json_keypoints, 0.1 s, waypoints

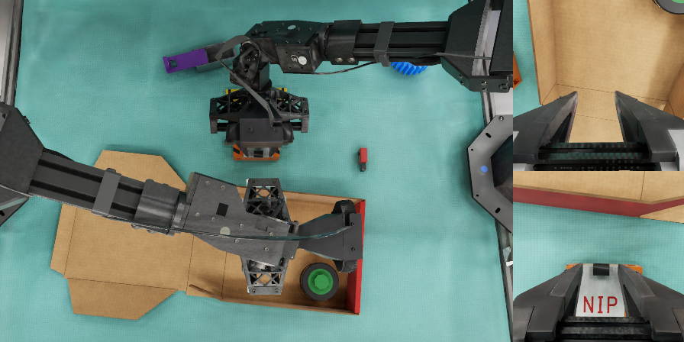R 38 -10 48, -50 -1 -87, 0 100 -1, 33. L -102 -11 96, 13 0 -99, -99 -1 -13, 35. Camera -160 13 786, 22 -2 -98, -1 -100 2
{"right": {"points": [98.0, -9.1, 152.0, 38.5, -36.7, 48.1, 38.3, 15.9, 47.6]}, "left": {"points": [-117.7, -10.9, 214.6, -129.8, -10.7, 92.0, -74.8, -10.4, 99.2]}}

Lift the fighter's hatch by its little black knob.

{"right": {"points": [98.1, -9.5, 149.9, 38.1, -36.9, 46.2, 38.4, 15.5, 45.5]}, "left": {"points": [-118.0, -10.2, 215.2, -129.7, -10.5, 92.6, -74.6, -9.8, 99.9]}}
